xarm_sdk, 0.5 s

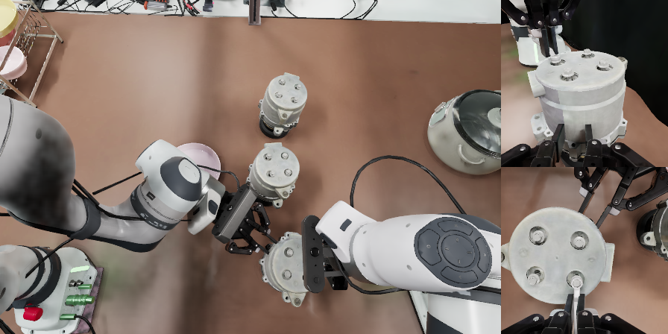R 47 -148 207, 6 11 -99, 100 -1 6, 7. L 72 -33 149, -46 -73 -51, -85 53 0, 27. Camera -2 20 838, 37 -1 -93, 2 -100 2
right.set_servo_cartesian([47.0, -148.4, 206.8, 176.7, -6.6, 90.1])
right.set_gripper_position(70)
left.set_servo_cartesian([71.7, -32.7, 149.3, 179.9, -59.2, -122.2])
left.set_gripper_position(262)

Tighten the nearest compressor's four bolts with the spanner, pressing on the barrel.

right.set_servo_cartesian([30.5, -144.8, 205.5, 181.7, -7.2, 54.4])
right.set_gripper_position(0)
left.set_servo_cartesian([69.0, -32.2, 154.2, 179.0, -59.8, -121.5])
